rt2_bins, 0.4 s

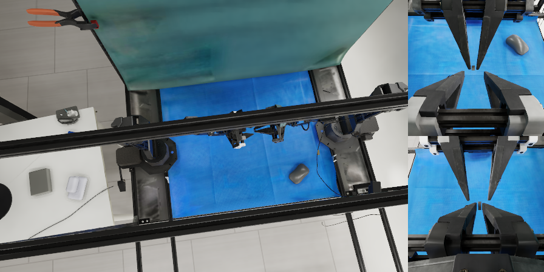R 1 -8 261, 0 85 -52, 100 0 0, 4. L -1 23 260, 0 -86 -51, -100 -1 1, 28. Camera -309 268 1396, 26 -4 -96, -13 -99 0

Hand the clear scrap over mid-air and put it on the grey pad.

0 128 128 128 128 128 128 255 129 126 127 128 128 128 126
